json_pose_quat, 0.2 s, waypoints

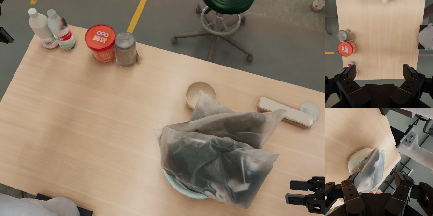R 243 -303 208, -14 83 -54, -61 36 71, 64. L 336 298 483, 4 -2 -100, -100 -1 -4, 85. Camera 100 -33 872, 35 11 -93, 30 -96 0
{"right": {"position": [0.243, -0.303, 0.208], "rotation": [0.097, -0.317, 0.818, 0.470], "gripper": 0.064}, "left": {"position": [0.336, 0.298, 0.483], "rotation": [0.007, -0.709, 0.705, -0.020], "gripper": 0.085}}

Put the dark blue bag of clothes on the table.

{"right": {"position": [0.235, -0.314, 0.172], "rotation": [0.113, -0.195, 0.786, 0.576]}, "left": {"position": [0.336, 0.302, 0.483], "rotation": [0.005, -0.706, 0.708, -0.009]}}
